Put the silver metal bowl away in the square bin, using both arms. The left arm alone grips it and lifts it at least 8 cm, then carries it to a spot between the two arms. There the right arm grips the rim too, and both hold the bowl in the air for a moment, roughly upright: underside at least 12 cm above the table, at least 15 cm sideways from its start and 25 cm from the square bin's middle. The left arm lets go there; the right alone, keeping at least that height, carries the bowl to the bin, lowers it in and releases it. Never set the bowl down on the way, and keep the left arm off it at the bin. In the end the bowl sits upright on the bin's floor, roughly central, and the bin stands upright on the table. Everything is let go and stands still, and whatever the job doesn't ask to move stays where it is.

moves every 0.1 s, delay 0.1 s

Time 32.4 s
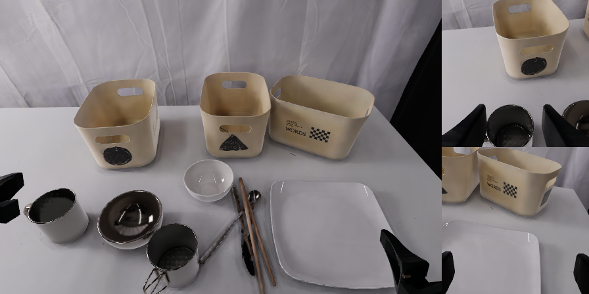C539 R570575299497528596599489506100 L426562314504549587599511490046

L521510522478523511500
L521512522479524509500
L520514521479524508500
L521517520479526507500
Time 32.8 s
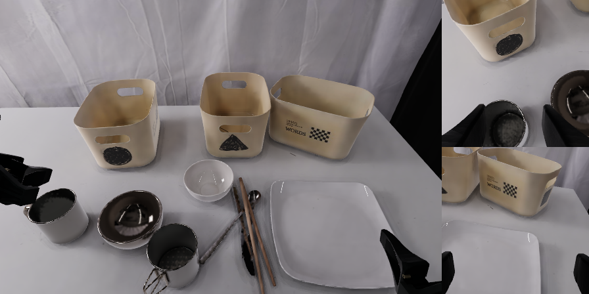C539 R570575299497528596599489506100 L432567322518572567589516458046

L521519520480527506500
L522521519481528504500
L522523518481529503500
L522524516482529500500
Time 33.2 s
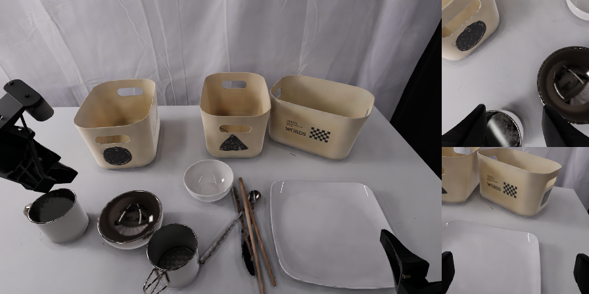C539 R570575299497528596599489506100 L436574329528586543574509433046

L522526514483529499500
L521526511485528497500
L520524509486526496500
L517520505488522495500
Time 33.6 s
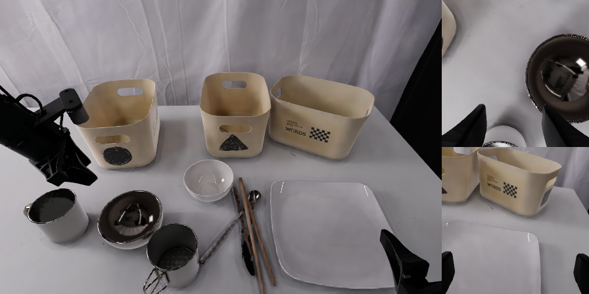C539 R570575299497528596599489506100 L441584335539591515548494413046

L515516503490518495500
L511509500494511496500
L508503499497506497500
L507499498498503498500
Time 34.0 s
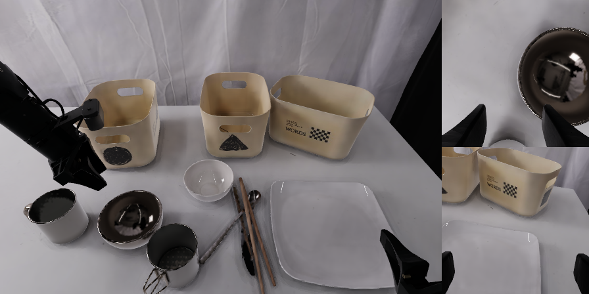C539 R570575299497528596599489506100 L443588336542591505539487409046

L506499498499502498500
L506499498
L506499498
L505500498
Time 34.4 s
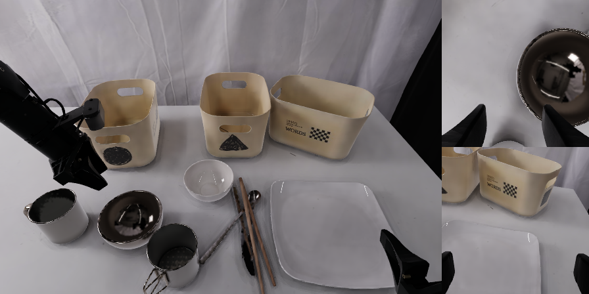C539 R570575299497528596599489506100 L444587335543590504537486408046

L503500499
hold
hold
hold
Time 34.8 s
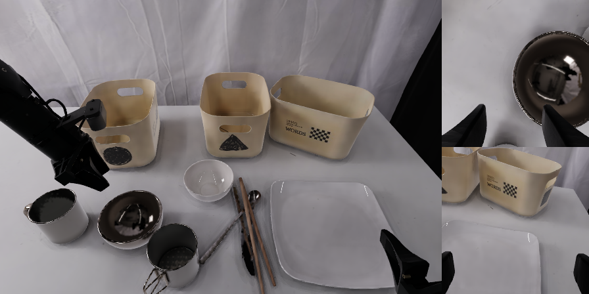C539 R570575299497528596599489506100 L445587335544590504537486408046

hold
L508512500500498500500
L513522501500496500500
L514526501500495500500
L511526502500495500500
L509523502500496500500
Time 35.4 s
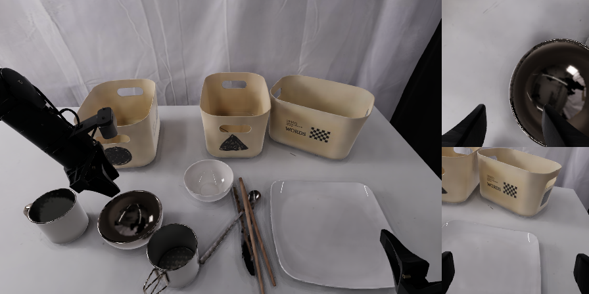C539 R570575299497528596599489506100 L449594336544589505538486409046

L508520501500497500500
L506517500
L504514500
L503512500
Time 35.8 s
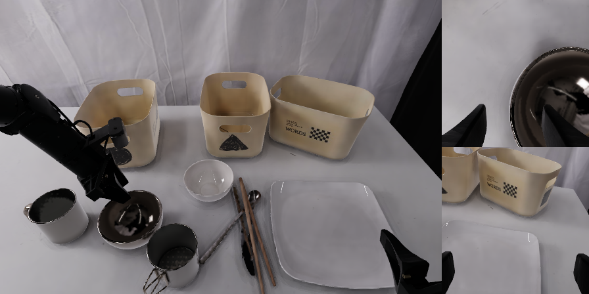C539 R570575299497528596599489506100 L452599336545589505540485410046

L502511500500498501500
L502511499
L502512499
L501510499
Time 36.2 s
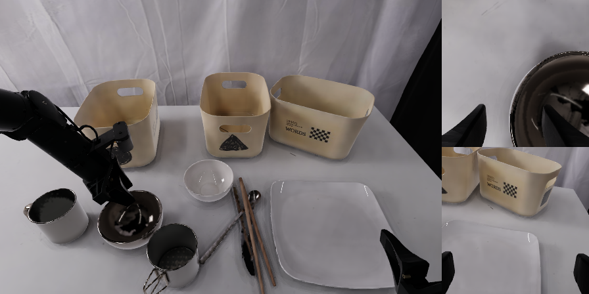C539 R570575299497528596599489506100 L454601336545589506541485410046

L500507499500499501460
L499505499500499501460
L498504498500499501470
L498504498500499501489
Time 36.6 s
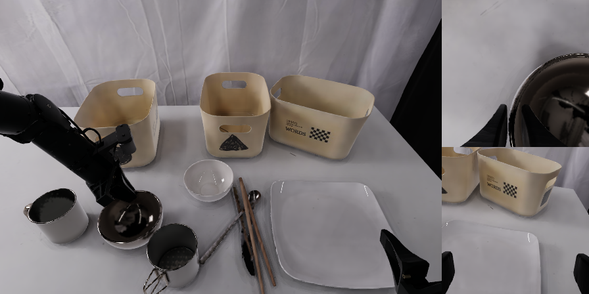C539 R570575299497528596599489506100 L454602336545589506541486410008

L498503498500499501493
L498503498499499501493
L498503498499499501493
L498503497
L498502498
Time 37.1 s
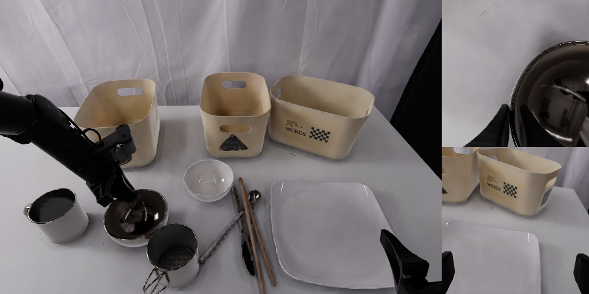C539 R570575299497528596599489506100 L454602336545589506541486410008

L499502498
L499502498
L499502498
L499502498
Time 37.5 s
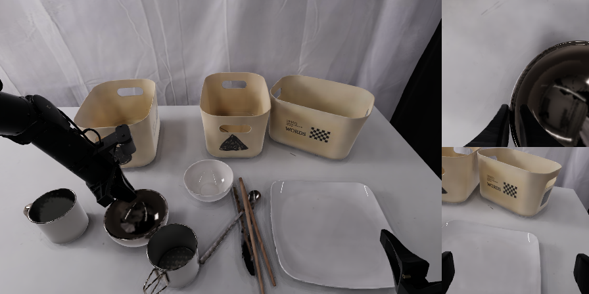C539 R570575299497528596599489506100 L454602336545589506542485410008

L499502499
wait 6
R492486504495496500460 L500485499502499499493
R485472508490493500460 L500469499504498498493
R472456519485488501460 L501446501507496496493
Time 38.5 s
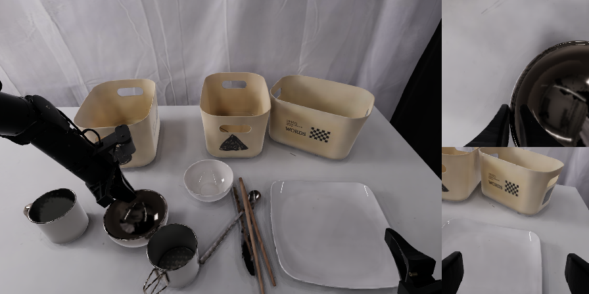C539 R568572300494534594599489510065 L453602335543590506542486410008

R463449528482485501480 L504423505510494493493
R455453538481482501493 L509409508511493491493
R450459544481481501500 L512403510512492491493
R444470548483480501500 L531415515508489492493
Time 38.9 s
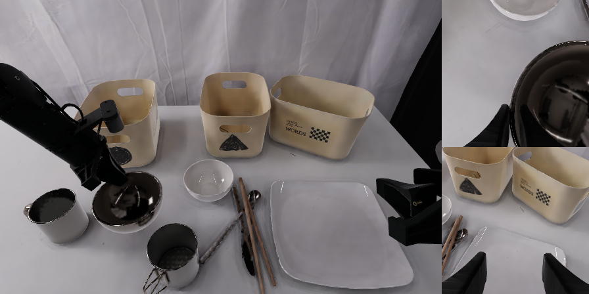C539 R552554313474554580594496533046 L455578336547587517547492412008

R442477550484480502500 L549429518504486494493
R440487550486480502500 L567452521499485496493
R437493549487479502500 L574468522495484497493
R440500542489481503500 L568480521494485497493
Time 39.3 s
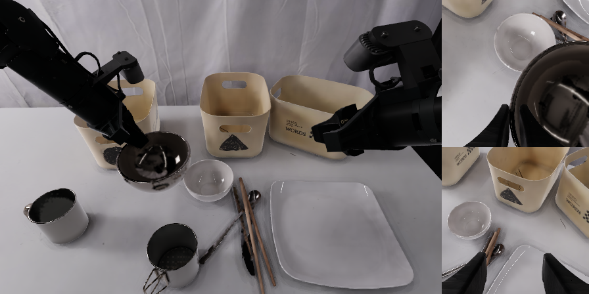C539 R535551329460566564586504550046 L473567341544587521557490419008

R445505537490483503500 L560483519494486497493
R456505527493486503500 L546482515497489497493
R465505521494489502500 L536480511498492497493
R479502511497493501500 L522479507500495496493
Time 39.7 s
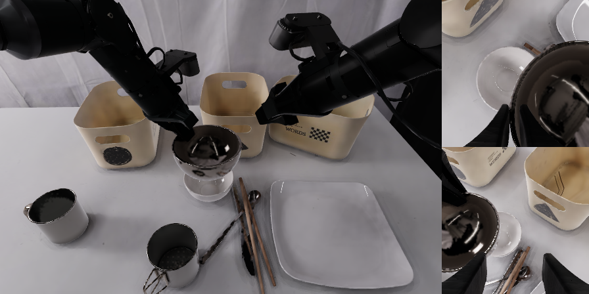C539 R519553339449570550577512562046 L489569346539590518567486427008

R489499505499496501500 L512478504502497496493
R495498501 L507478503503498495493
R496498500 L506477503503499495493
R497498500 L506477503503499495493
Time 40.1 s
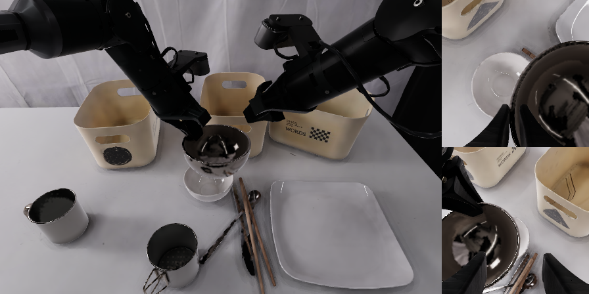C539 R517554341447570548576513564046 L490569347538591518568486428008

R497498500 L506477503504499495493
R498498500 L505481502503499495493
L504486500502499496493
L503489501502499497493
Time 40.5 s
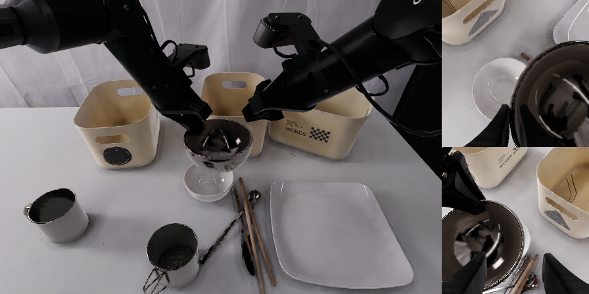C539 R517553341447570547575513565046 L491566347540589520568485429008

L501493501
L500497501
hold
hold
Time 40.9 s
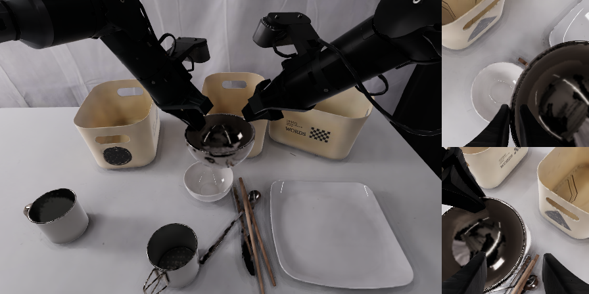C539 R516553341447570547575513565046 L492564347542589521568485429008

hold
hold
hold
hold
hold
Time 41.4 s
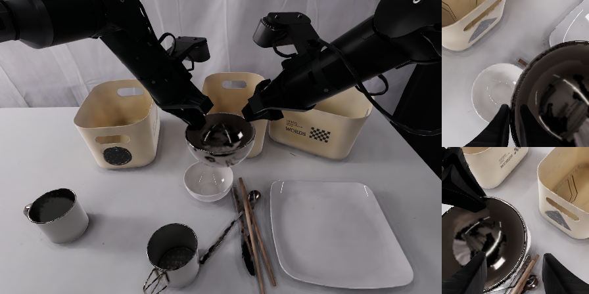C539 R516553341447570547575513565046 L492564348542588521568485429008

hold
R496512507498502500500
R494520513497503500500
R493522515497504501500
R493518515499504501500
R492513513500503502500
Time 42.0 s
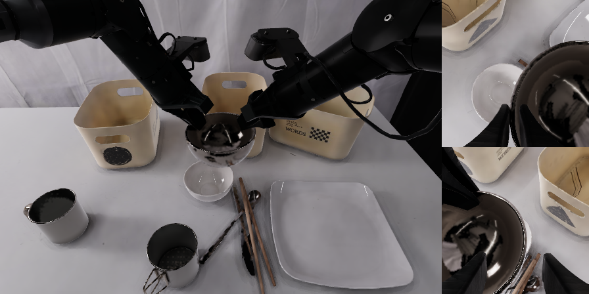C539 R514561344448573545576516563046 L492564348542588521568485429008

R492511511501502502500
R493509510
R495507509
R496506508
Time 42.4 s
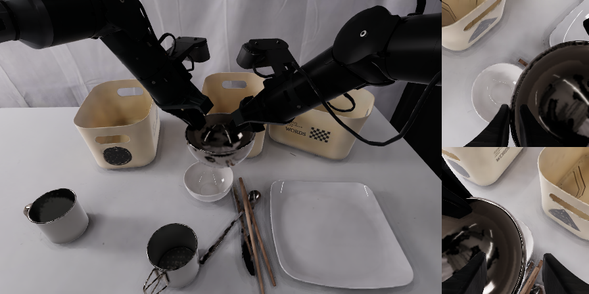C539 R511564346447572545576517563046 L492564348542588521568485429008

R496506507
R496506507
R496505508
R498502506501502500460
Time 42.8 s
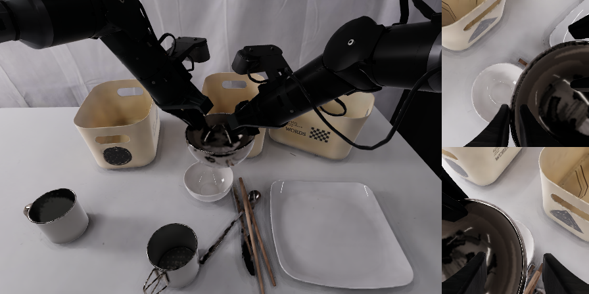C539 R510566347447572544576517563046 L492564348542588521568485429008

R499500505501502500460
R500498504502502500470
R500498501503499499485
R498497498504496498488
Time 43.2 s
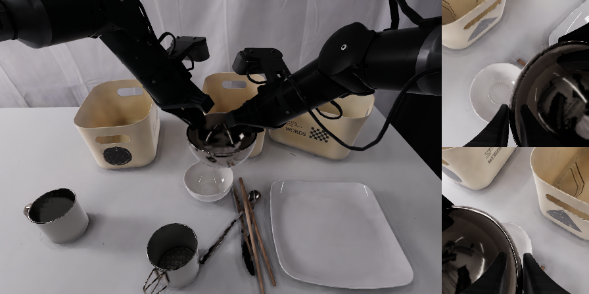C539 R510567349448572546579520558013 L492564347542588521570484430009

R498497497504496497488
R498497497503496497488
R498497497503496498490
R498498497502496498490
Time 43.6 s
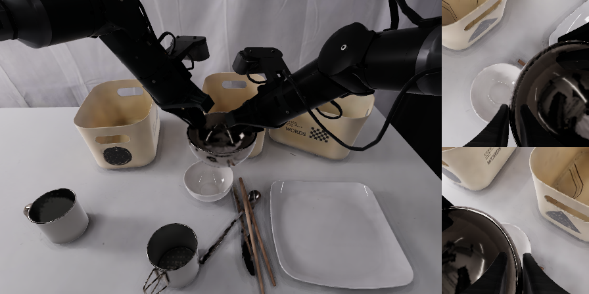C539 R510567350448572546579520558012 L492564347542588522570484430009

R498498497502497498490
R498498497502497498490
R498498497501497499490
R498498497
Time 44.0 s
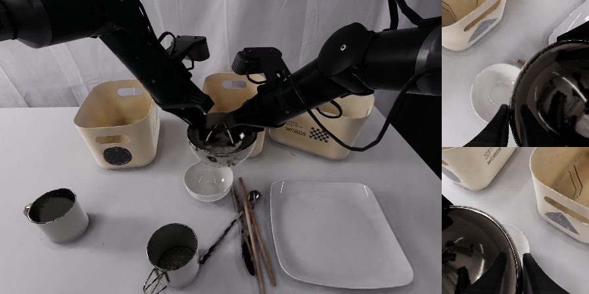C539 R510567350448572547579518559012 L492564347542588522569484429009

R498498497
R499498498
R499499498
R499499498
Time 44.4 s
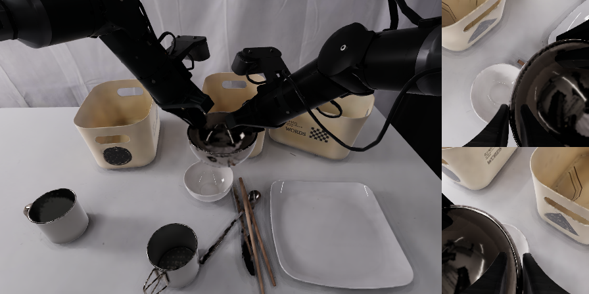C539 R510567350448572547578517560012 L492564347542588522569484429009

R499499498
R499499498
R499499498
R499499499
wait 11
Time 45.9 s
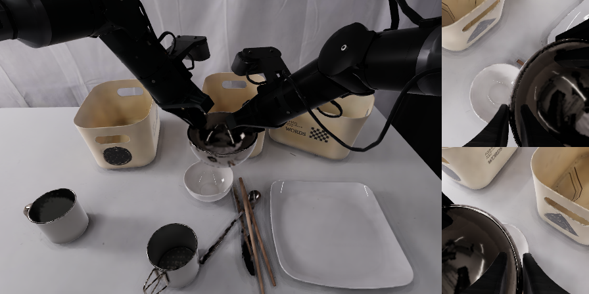C539 R510567350448572547578516561012 L492564347542588521569484429009

L500500500500500500537
L500500500500500500537
R501500501498504502490 L494488500501497498526
R508503514497512505490 L489473497502495495507
R510503516497513505490 L477461490503492494500
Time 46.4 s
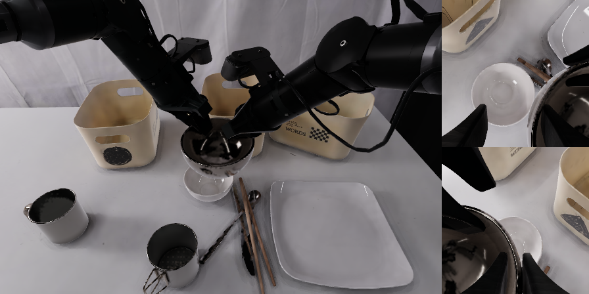C539 R507566345446573542570513570012 L491563348542588521565487425045

R509503514498511504490 L466451482504491493500
R517502518498512502490 L457458472502488493500
R524500522498512501490 L453468466499486494500
R538495532498515499490 L457480465498486495500
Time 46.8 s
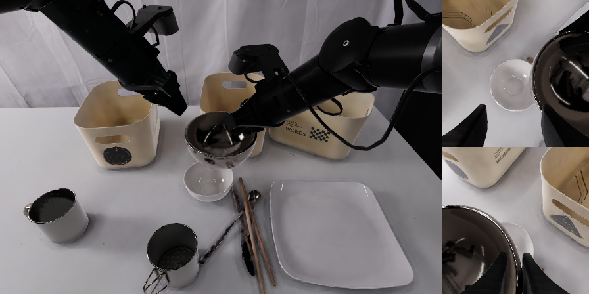C539 R511566350448572547578516561012 L478550343544584532569491429045

R549491540499518497490 L463485467497487496500
R558491545498521496490 L474490472497489496500
R563493547497522496490 L481492477497490496500
R566495548497522496490 L490494483497492496500
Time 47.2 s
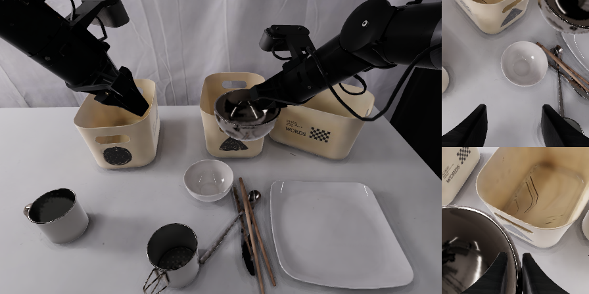C539 R528561366462572558590513542012 L467547335541583536575492434045

R566497548498523496490 L495496488497494496500
R566498548498523495490 L499496491496494496500
R566499549498524495490 L500497492496495496500
R566499549498524495490 L500496492496495496500
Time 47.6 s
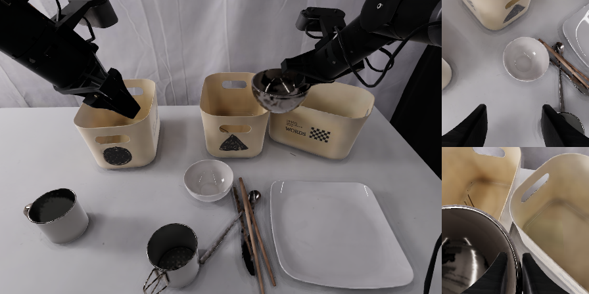C539 R549560384481574565598510518012 L466547334541583537575492435045

R566500548499525495490 L500496492496495496500
R559500542499523495490 L500497493497495496500
R553500537499521496490 L501498496497496497500
R541500527499516497490 L501500498498497498500
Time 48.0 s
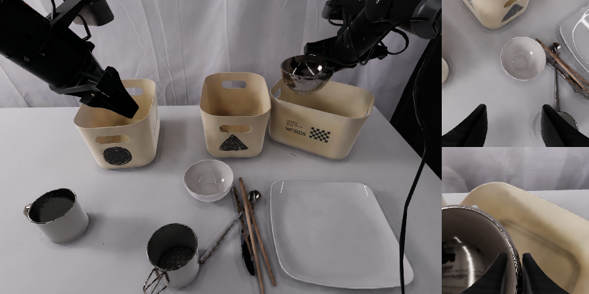C539 R568560401501574567600505493012 L466546332542583536577488437045

R532500519499512497490
R520500509499508498490
R511500503499505498490
R505499499
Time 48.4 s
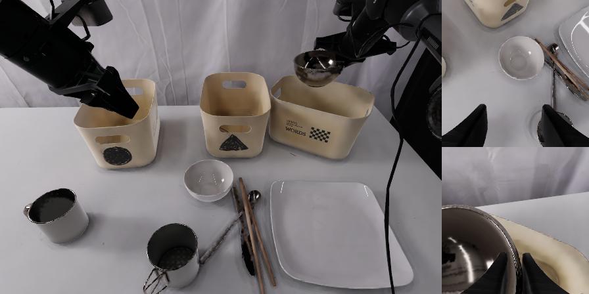C539 R575560406509575566599503484012 L466546332542583536578487439045

R504499499
R503499499
R503499499
R502499499
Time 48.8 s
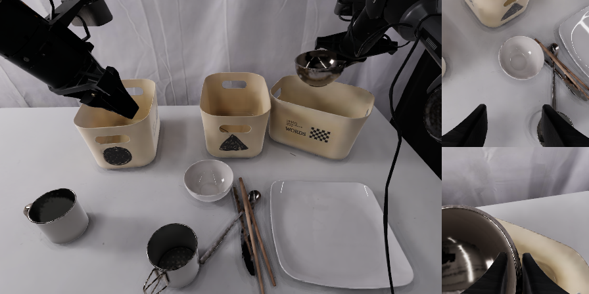C539 R576560406510575566598503482012 L466546332542583536578487439045

hold
hold
hold
hold
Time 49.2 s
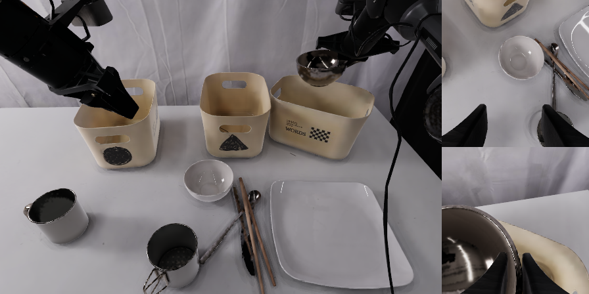C539 R577560406511575566598502482012 L466546332542583536578487439045

hold
R499515500498501499490
R498530500497502497490
R499528501497502497490
R497530502498502497490
R496531503499503496490
